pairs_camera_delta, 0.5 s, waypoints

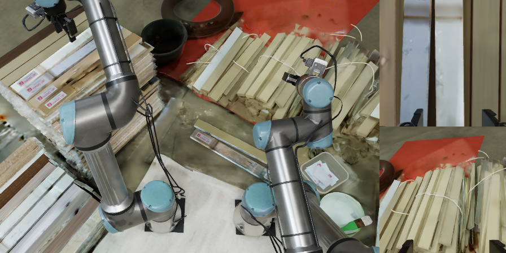R 393 -154 1244, 17 -21 96, 92 37 -8, 88. L -446 -330 1290, 2 55 84, -77 -53 36, 71. Camera 1418, -2 -54 -84

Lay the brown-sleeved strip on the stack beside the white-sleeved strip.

L: position x=+201 y=+16 z=-28 rotation rx=+10.0 ry=+10.1 rz=+18.5 grip=+1
